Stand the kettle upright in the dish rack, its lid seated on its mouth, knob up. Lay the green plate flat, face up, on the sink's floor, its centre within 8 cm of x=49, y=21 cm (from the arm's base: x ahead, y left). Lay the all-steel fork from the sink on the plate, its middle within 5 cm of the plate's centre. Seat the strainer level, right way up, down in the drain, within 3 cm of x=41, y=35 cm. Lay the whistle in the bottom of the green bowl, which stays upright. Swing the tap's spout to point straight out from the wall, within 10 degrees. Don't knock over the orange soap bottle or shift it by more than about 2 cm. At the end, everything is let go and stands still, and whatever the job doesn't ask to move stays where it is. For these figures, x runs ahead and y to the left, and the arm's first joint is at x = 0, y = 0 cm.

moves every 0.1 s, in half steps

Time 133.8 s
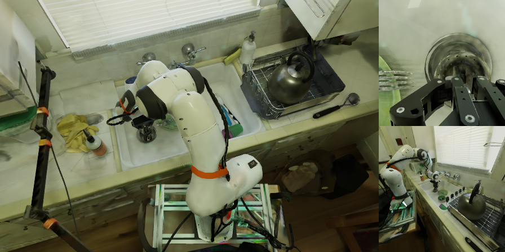C564 R437809390505596473408494461014e484654351

R508540482497502492490
R508536482497502492490
R508534482498502494490
R508534482498502494490
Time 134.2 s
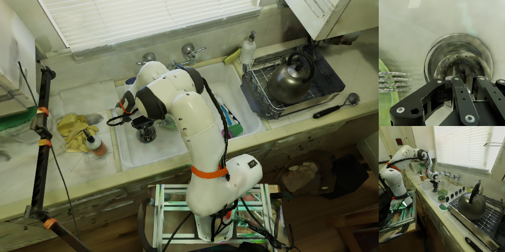C564 R438810390506596473408495461014e483656351

R509530484498502494490
R505522490
R499512496
R496502499
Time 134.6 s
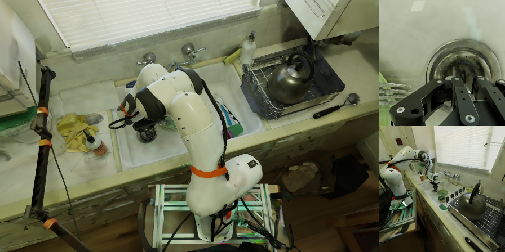C564 R439814388508596472408497462014e483658352

R494496502
R496494501
R500494500
R504496499
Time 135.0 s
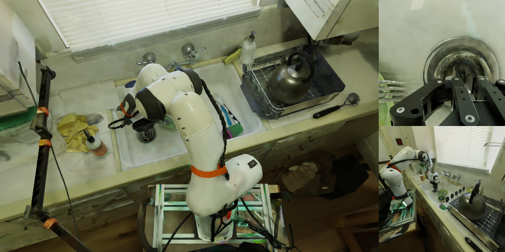C564 R438814388508596473408497462014e483659352

R504496499
R504496499
R504496499
R503496497
R503496497
R503496497
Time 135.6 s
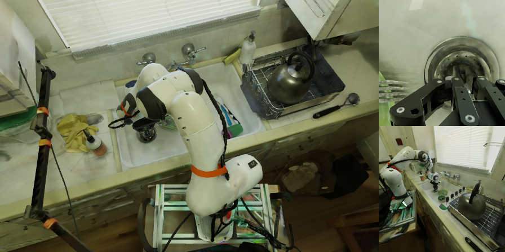C564 R438814388508596472408496462014e483659352

R503496497
R503496497
R502504495
R502510493
R502510493
R501514496
R499518498
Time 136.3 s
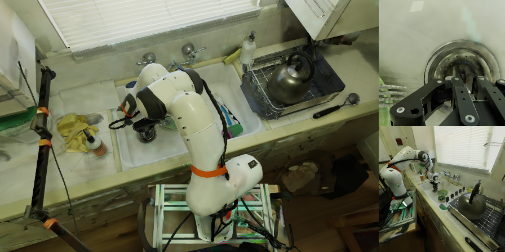C564 R439814387508596472408496462014e483659352

R498522501
R497526503
R497530503
R496534506
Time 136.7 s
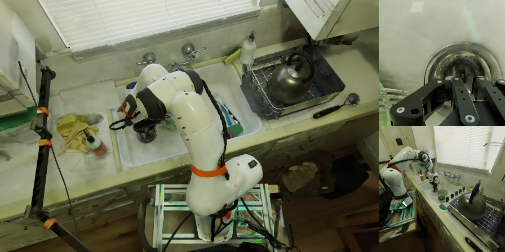C564 R439816386508596471408496462014e483659352

R494530506
R494524506
R494522506
R494520506
R494520506
R494520506
